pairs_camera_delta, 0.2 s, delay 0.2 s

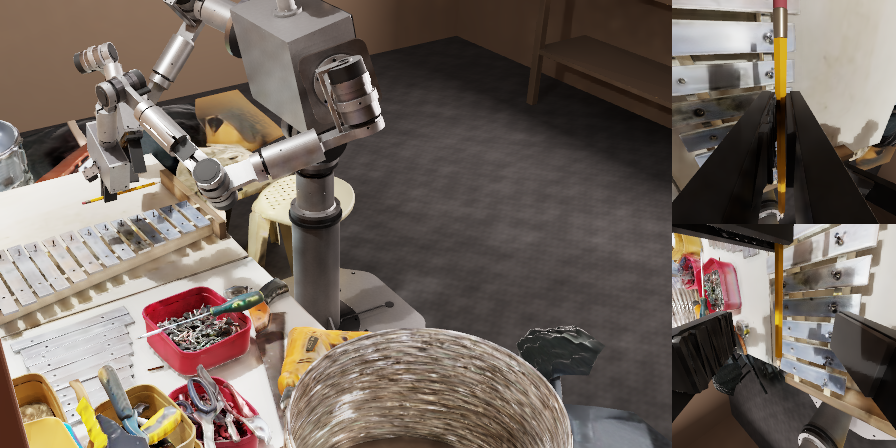R -466 -120 1946, 24 96 -12, -41 21 89, 72. L -516 -69 1900, -18 65 74, -50 -71 50, 6. Camera 1080, 0 -85 -52

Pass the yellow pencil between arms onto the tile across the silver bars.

R: position x=+5 y=+8 z=-1 rotation rx=+1.3 ry=+0.0 rz=-2.3 grip=-16 | L: position x=+0 y=+0 z=+0 rotation rx=+0.0 ry=+0.0 rz=+0.1 grip=-3
